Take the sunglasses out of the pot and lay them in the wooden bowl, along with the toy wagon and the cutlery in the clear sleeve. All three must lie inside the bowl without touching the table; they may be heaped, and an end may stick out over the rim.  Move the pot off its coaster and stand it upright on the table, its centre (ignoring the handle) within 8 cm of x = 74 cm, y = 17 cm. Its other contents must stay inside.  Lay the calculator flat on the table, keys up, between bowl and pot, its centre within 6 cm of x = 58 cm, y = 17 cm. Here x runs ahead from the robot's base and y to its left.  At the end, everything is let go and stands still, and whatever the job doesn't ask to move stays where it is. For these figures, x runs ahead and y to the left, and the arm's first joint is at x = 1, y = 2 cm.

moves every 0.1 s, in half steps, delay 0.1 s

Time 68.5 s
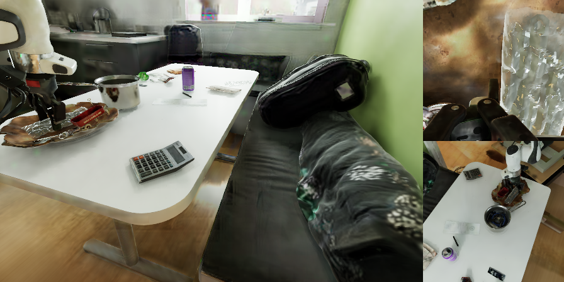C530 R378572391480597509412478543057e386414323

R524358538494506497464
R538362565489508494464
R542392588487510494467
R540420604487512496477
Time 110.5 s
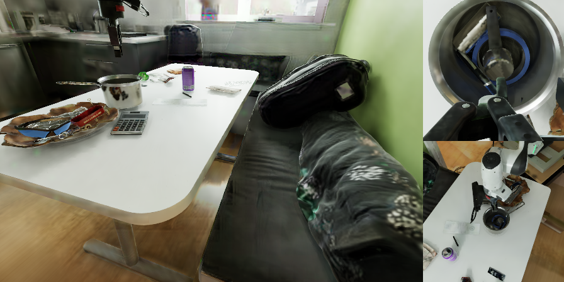C530 R413530456498600501527502404045e391432341

R508498499497496495500
R509498497497498495500
R507498495495498495500
R507498495495498495500
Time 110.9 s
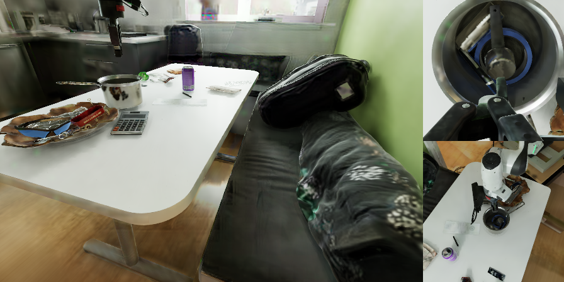C530 R413530456498600501529502404045e391433342

R505498497
hold
hold
hold
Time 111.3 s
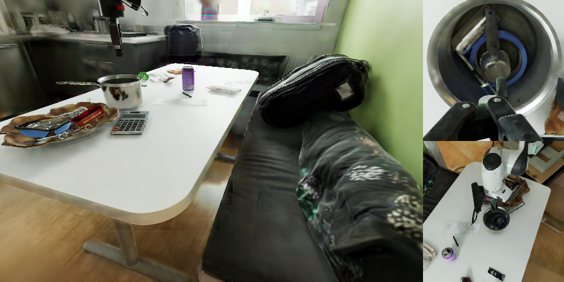C530 R414529456499600499530500405045e391433342

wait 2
R500518486
R501534472
R500558451
R502572438
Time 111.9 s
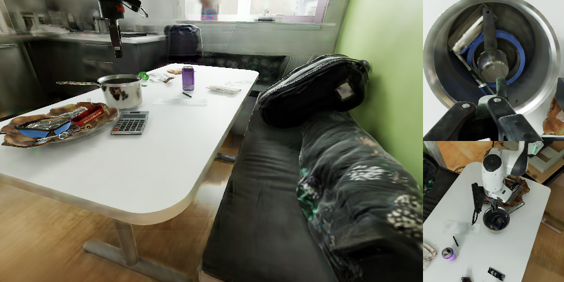C530 R413530455499600499530499405045e391434342

R503570436
R503572434
R500572437
R500574449
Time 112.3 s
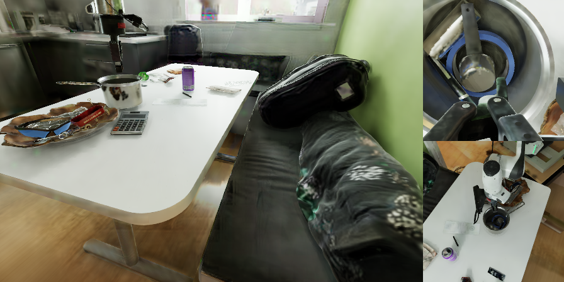C530 R414544448498600498530498405045e394434341

R500576462505502497500
R500574474505502497500
R501576484
R504568488
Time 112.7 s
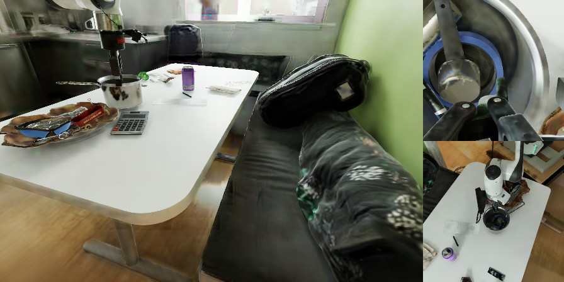C530 R413555444499600498530498405045e395435341

R503558492
R503538494505502497460
R503518496505502497460
R504504499505502497460
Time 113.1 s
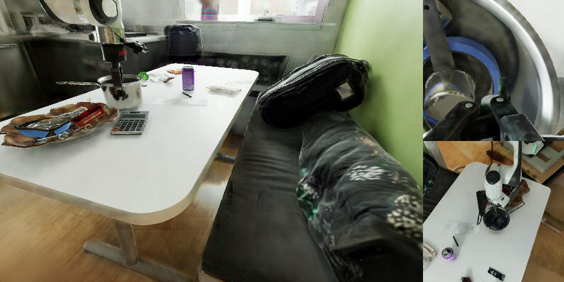C530 R413563443498600497530498405037e397438342

R504498499505502497469
R506498499505502497479
R506498499505502497489
R502502490503500496493
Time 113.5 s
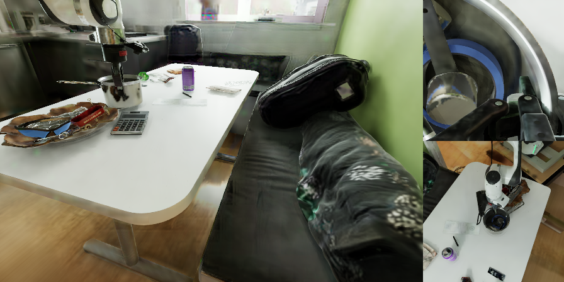C530 R413563444499600499530499405008e397439343

R502502490503500496493
R500500490500500498493
R500500490
R500498490
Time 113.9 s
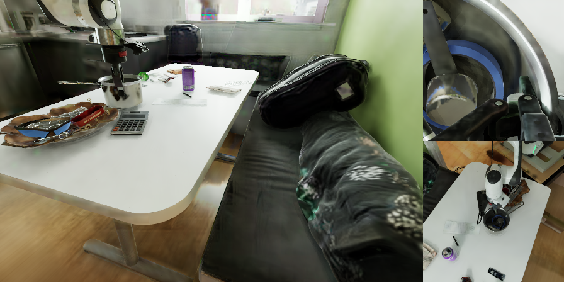C530 R414564444499600500530501405008e396438342

R500498490
R501498492
R501480492
R501462494
